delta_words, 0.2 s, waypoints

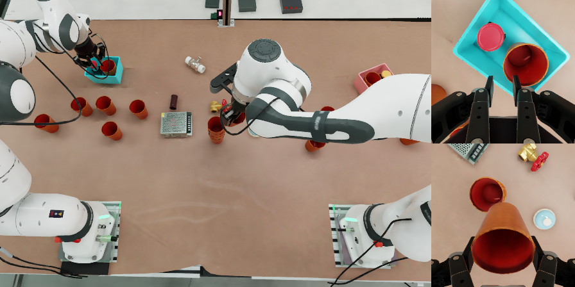R 58 805 371, -13 99 2, 74 8 67, 68. L -521 936 681, -1 100 1, 81 0 59, 28. Camera 1061, -1 95 32, 100 1 0

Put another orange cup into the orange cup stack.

R left 49 down 8 away 8 tipnear 1 ccw 1 tipright 1 close 40 L left 6 down 15 away 10 tipnear 1 cw 1 tipright 1 open 1
